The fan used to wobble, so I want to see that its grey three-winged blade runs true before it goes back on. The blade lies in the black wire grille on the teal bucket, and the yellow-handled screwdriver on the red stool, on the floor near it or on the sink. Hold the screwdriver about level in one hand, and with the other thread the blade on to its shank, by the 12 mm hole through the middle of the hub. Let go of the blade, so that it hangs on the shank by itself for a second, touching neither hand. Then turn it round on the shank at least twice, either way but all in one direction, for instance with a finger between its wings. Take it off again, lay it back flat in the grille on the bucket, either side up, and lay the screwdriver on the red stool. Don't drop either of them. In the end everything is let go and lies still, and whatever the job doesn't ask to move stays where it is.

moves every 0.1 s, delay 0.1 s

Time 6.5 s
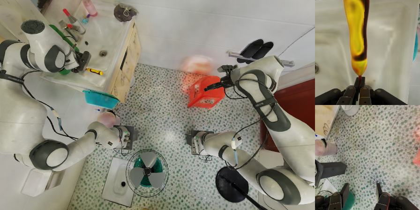C577 R585680318449586495581549532052e625616202 L377658350480596519469513406006e376616221

R469495508490489511500 L553509480513496498494
R470493507490489511500 L555509480513496498494
R470493507490489510500 L554509480513497498494
R469494508490489510500 L553508480513497498494
R468495507490489510500 L554508481513497498494
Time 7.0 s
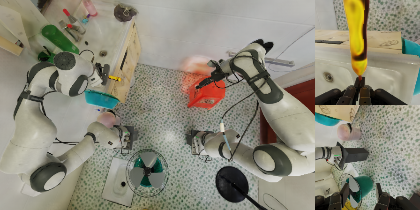C577 R568678321438572469563569535052e619611225 L406662340482590540476535410006e371623205

R470495508490489511500 L555508480512497498494
R470494508491489510500 L555508480512496497494
R470493508491489510500 L555507480512496497494
R469493507490489510500 L555507480513497497494
R469494508490489510500 L555507480513497498494
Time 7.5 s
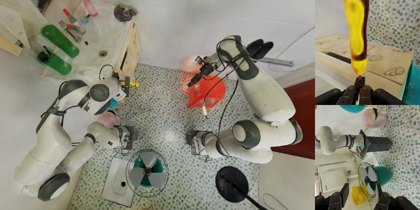C577 R552676324435552445541585532052e606615249 L436667329483579558483556419006e373626197

R470495509490489510500 L555507480513497497494
R471494508490489510500 L555506481513497498494
R471493508490489511500 L556506482512497498494
R470494508491489511500 L555506482512496498494
R470494508491489510500 L556505482513496497494
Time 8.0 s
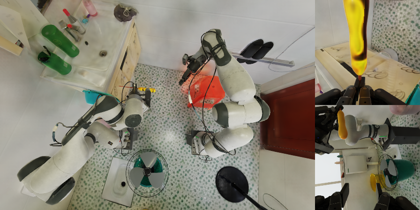C577 R535674327440528425518596521052e593626270 L465671319482565574490573433006e382625195

R470494508491489509500 L556505482513496497494
R475494508492490508500 L554505483512497498494
R479495508493492507500 L552503484511497498494
R487495506495495505500 L537501488509497498494
R491496504497497503500 L523500492506498499494
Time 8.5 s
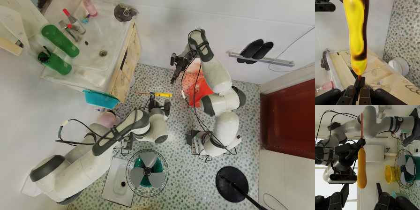C577 R523672330451509414502600509052e587640284 L491675309481550585496586449006e397622197

R497498501 L508498498
L504497500
L501497501
L501497500
L501497500
L501497500
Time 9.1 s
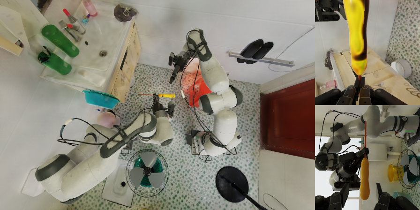C577 R522671330451508413501600509052e587643286 L493675309480548585496587450006e401621197

hold
hold
hold
R494500491
R488500482
R476502465
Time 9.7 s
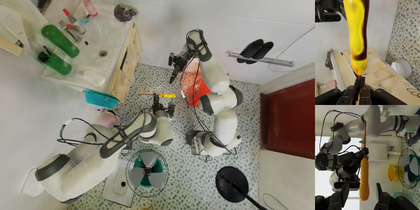C577 R520671327452507413501600508052e586640283 L493674309480548585497587451006e401621197

R470503455
R472505455
R479505462
R488504477
R493503486
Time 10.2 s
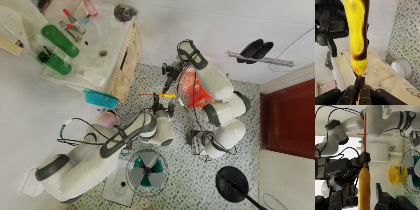C577 R508672307452508413501600508052e584629271 L493674309480548585497587450006e401621197

R495502492
R496502493
R497502495
R499501498
hold
